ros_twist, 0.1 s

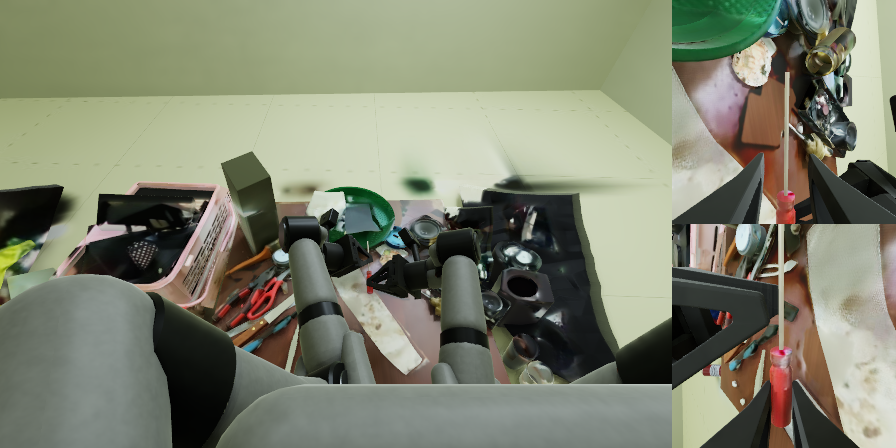R 477 -21 102, 22 79 -58, 12 -61 -78, 12. L 529 -4 115, 33 -75 -58, -14 -64 75, 28. Base. Camera 64 58 725, 69 0 -72, 0 -100 0

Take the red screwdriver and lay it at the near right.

right_twist: {linear: {x: 0.000, y: 0.000, z: 0.000}, angular: {x: 0.00, y: 0.00, z: 0.00}}
right_gripper: {position: 0.000}
left_twist: {linear: {x: 0.003, y: -0.026, z: -0.019}, angular: {x: 0.00, y: 0.00, z: 0.00}}
left_gripper: {position: 0.027}
cmd_vel: {linear: {x: 0.000, y: 0.000}, angular: {z: 0.00}}
